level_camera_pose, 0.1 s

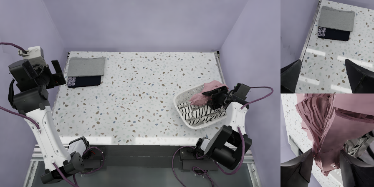R 369 828 442, -16 73 67, 34 68 -65, 49. L -384 590 414, -23 48 85, 96 -1 26, 86. Camera 970, 0 87 49, 100 0 0
R592707360484573567534568435049 L404648354477548585596499526086

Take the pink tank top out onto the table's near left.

R592705361483571569534570437008
